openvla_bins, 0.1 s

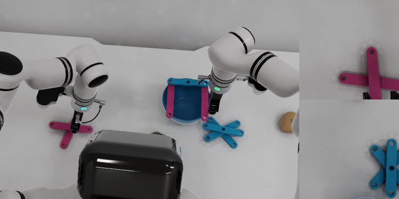R 176 10 1049, 2 35 94, -15 93 -35, 37. L -214 68 1089, -26 42 87, 15 -87 46, 37. Camera 1055, 0 -47 -88

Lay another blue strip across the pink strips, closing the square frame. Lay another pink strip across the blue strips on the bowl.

131 134 133 123 127 130 155 128 128 128 128 128 128 154
